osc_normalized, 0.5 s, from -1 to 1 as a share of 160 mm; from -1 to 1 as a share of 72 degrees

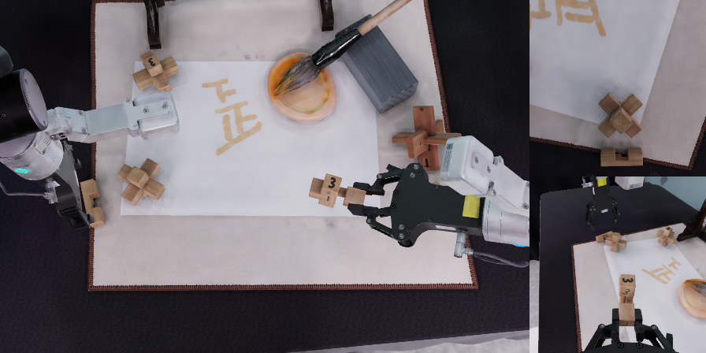R 344 -107 146, 26 87 -41, 96 -29 -1, 18. L 391 244 68, 1 -2 -100, -97 -26 0, 70. Camera 143 -5 860, 31 1 -95, -3 -100 -2

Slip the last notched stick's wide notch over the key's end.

[0.000, 0.000, 0.000, 0.000, 0.000, 0.000, 1.00, -0.012, -0.017, -0.137, 0.001, -0.008, -0.015, -0.99]
